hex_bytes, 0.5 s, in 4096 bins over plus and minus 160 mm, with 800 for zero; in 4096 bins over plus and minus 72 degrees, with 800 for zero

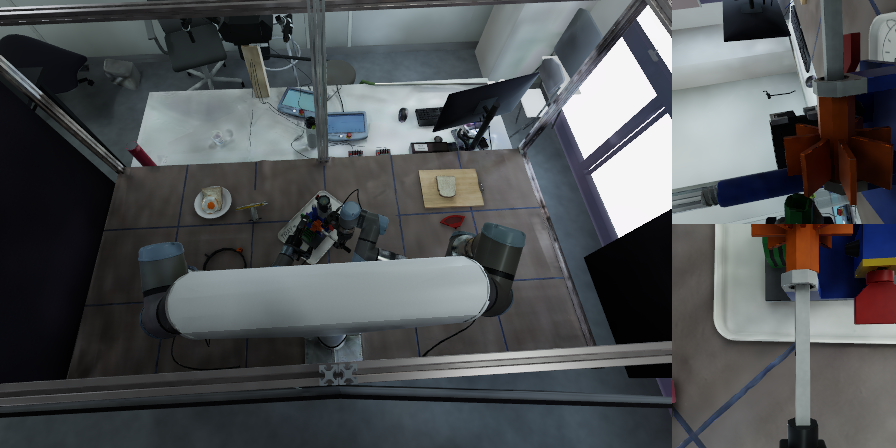R 26 1482 578, -10 99 -9, 62 13 78, 19. L -144 1451 696, 37 9 92, -17 99 -3, 32. Camera 1651, 0 91 42, 100 0 0

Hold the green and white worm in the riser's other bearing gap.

800800800800800800FFB80D831811800800800FF4
